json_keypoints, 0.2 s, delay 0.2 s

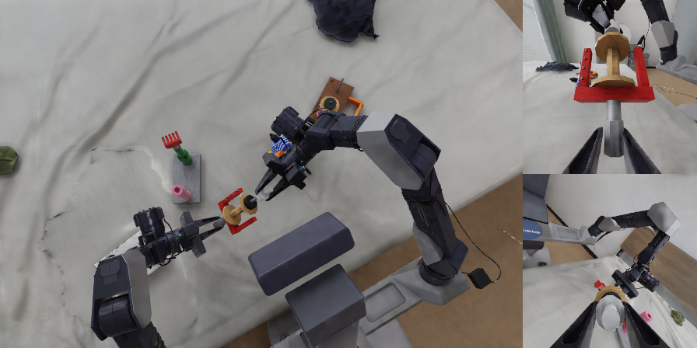R 336 -45 230, -24 88 -41, 70 45 55, 30. L 340 100 114, -8 -89 -44, -100 6 5, 21. Camera 222 29 1070, 19 -11 -98, -50 -87 0
{"right": {"points": [365.7, -150.0, 279.3, 319.0, -55.9, 216.2, 353.8, -33.4, 243.5]}, "left": {"points": [349.0, 206.9, 167.0, 319.2, 100.9, 115.0, 360.1, 98.3, 113.1]}}

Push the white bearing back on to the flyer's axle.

{"right": {"points": [364.9, -136.2, 272.3, 327.5, -35.5, 217.8, 341.4, -26.3, 228.9]}, "left": {"points": [348.2, 205.9, 169.0, 328.7, 99.3, 116.6, 348.6, 98.0, 115.6]}}
